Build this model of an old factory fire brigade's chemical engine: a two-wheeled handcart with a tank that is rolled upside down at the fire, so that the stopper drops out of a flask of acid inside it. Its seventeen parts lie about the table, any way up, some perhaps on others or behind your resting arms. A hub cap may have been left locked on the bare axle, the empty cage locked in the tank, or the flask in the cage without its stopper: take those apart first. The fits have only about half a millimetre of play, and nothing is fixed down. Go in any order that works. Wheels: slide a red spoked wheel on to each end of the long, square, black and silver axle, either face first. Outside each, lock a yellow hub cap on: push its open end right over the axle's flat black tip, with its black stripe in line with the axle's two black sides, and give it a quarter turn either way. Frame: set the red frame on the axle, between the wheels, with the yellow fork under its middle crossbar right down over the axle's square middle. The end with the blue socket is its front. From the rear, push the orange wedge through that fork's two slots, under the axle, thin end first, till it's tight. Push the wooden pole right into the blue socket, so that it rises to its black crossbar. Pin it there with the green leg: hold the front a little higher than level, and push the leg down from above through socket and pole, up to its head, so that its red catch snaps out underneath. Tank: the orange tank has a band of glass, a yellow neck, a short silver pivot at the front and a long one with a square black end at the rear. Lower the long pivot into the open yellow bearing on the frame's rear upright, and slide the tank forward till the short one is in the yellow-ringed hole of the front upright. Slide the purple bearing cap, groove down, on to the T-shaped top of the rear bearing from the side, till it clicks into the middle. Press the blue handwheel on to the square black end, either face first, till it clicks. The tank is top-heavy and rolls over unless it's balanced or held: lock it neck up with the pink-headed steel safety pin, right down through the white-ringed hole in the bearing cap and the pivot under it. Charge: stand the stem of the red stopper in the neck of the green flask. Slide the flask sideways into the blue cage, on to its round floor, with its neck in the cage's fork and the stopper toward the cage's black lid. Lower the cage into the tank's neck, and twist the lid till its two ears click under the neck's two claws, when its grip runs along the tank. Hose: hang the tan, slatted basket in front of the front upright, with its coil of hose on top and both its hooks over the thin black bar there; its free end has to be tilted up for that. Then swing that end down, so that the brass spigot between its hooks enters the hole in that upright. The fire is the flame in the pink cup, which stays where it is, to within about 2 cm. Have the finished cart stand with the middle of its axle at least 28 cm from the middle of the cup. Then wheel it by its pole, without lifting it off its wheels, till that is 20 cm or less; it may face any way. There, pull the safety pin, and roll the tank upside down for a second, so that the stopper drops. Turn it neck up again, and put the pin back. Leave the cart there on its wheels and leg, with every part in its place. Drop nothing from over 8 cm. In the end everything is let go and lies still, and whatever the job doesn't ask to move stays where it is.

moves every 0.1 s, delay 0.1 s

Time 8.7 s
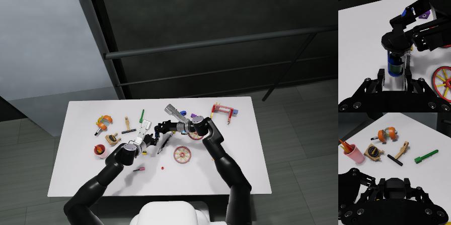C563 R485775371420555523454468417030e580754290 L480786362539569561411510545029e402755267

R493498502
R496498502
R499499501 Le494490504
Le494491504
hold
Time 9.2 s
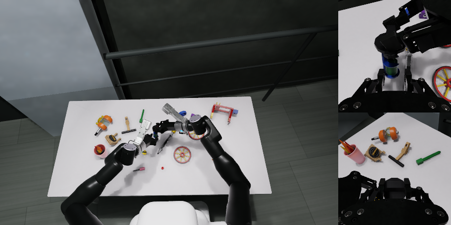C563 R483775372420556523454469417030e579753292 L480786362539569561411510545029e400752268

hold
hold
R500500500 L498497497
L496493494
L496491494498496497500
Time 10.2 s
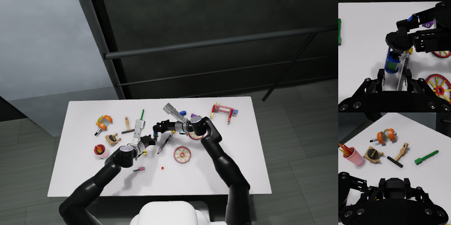C563 R484775373421554528448465422030e578756288 L480782359538568563407529525029e400754265

R506505495494515509490e495523472 L505503500494487487500
R508507495494515508490 L504504500494487487500
R508506494493515509490 L504504500493487487500
R507505495493515509490 L504503501493487487500
R507506495493515509490 L504503500493487487500
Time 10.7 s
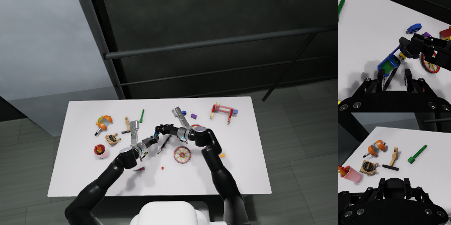C563 R489777372424547544435449443030e572767274 L482783360538566565414551499029e404759263

R507505495493515509490e486515471 L504503500493487488500
R508505495493516509490e489512472 L505503500494487487500
R509506496494516507490 L505503500494487487500
R508505496494516508490 L505504499493487487500
R507504496494515509490e486508474 L505503500493487486500
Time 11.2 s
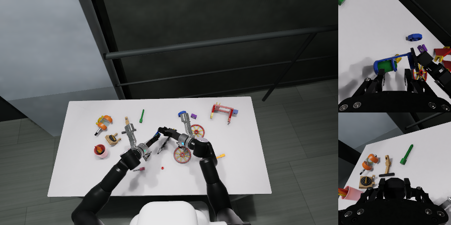C563 R493780371432543560431435469030e564774260 L483784360537564567432568473029e410765260

R508505496493515509490e491505477 L505503500493487486500
R509507495493515508490 L504504500493487487500
R508505495494516508490 L504504500494488487500
R508505496494516508490e491502479 L504504500494488486500
R508505496494515509490e497501483 L505503500493488486500
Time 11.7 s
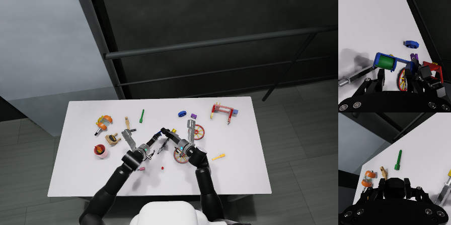C563 R497782370445541573437422497030e555777249 L485785361537562570459578453029e416770256

R509507495494515507490 L505503500493488486500
R508507495493515508490 L504503500494488486500e510506493
R506505495493515509490e494500488 L504504500494488486500e510506492
R509505496494516508490e500500491 L504503500494488486500
R509506496494515506490 L505503500494488486500
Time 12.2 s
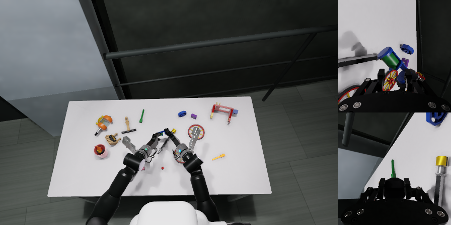C563 R502784369462543582451415522030e552777242 L487786361537559572491579439029e423774252

R508506496493515508490 L506505502494489487500
R506504496494514508490e497500496 L506505504495491488500
R503502497497508505490e509501501 L504504503496495493500
R503502498498506503490 L502505503498497497500
R506502499497508503490 L503505505
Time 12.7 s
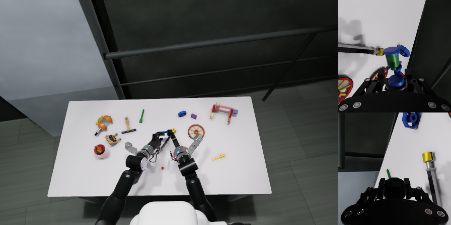C563 R506787368474547584467414538030e551777240 L490788363537558572511574434029e429777250

R505502498496509504490e504500504 L503505506499499498500
R503502498497506503490e514501507 L503503504
R502500499499504501490 L501500502
R503501499498505502490
R502502499498503502490e506500504
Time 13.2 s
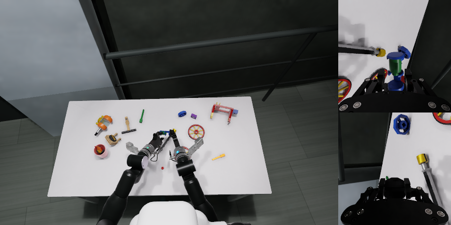C563 R507787367482550585477414546030e552777242 L490789364537558572513574434029e431777250

R501502499e509501505
hold
hold
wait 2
L500504503500498501500
L500508506500496502500
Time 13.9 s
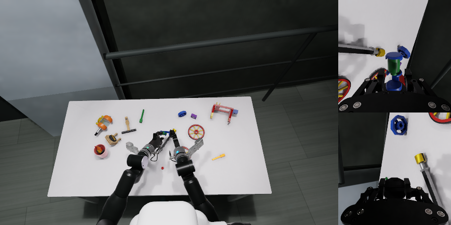C563 R507788367482551584478414547030e553777242 L490789364537558572513574434029e431777250

L504508506
L505506506
L504505506
L504505505
L505504505
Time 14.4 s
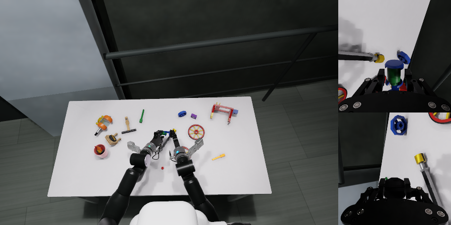C563 R507788367482551584478414547030e553777242 L491793368534559573514574434029e433777252

L504504505
L504504504
L503502502500500500477
L502501500500500500477
L501500499500500501486
